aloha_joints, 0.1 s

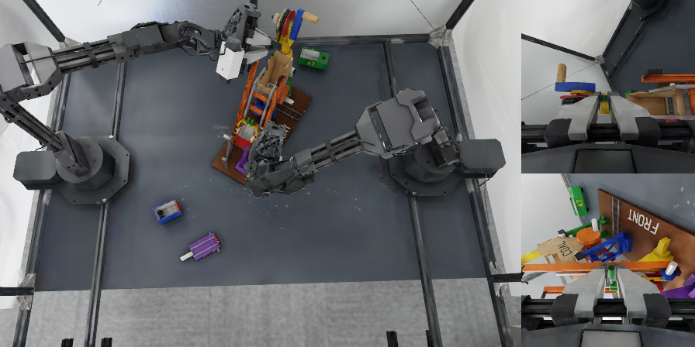R joints 12 34 -6 -49 93 -129, 56 -32 122, 81 -19 -56, -49 32 -81, 9. L joints 28 2 12 119 -19 -47, 199 -40 298, 13 -91 -40, -48 29 -83, 9. Camera -319 -13 968, 30 1 -95, -2 -100 -1
[0.485, 0.036, 0.203, 2.086, -0.323, -0.820, 0.15, 0.205, 0.599, -0.105, -0.854, 1.627, -2.260, 0.14]

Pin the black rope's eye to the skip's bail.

[0.463, 0.008, 0.291, 1.986, -0.293, -0.717, 0.00, 0.205, 0.599, -0.105, -0.854, 1.627, -2.260, 0.00]
